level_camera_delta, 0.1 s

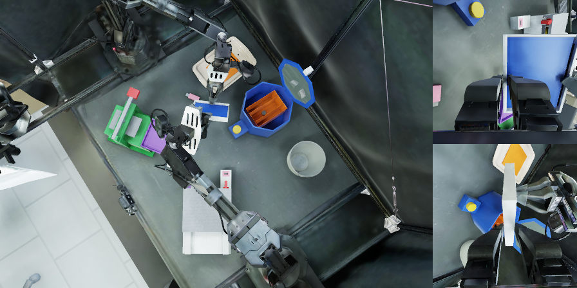R -11 1054 249, 41 71 57, 11 -66 74, 14. L 1 1105 319, -7 70 -71, -9 -71 -70, 5. Camera 1283, 1 99 16, 100 -1 0

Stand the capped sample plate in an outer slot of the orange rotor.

R500499500500500500486 L501499500500500501517
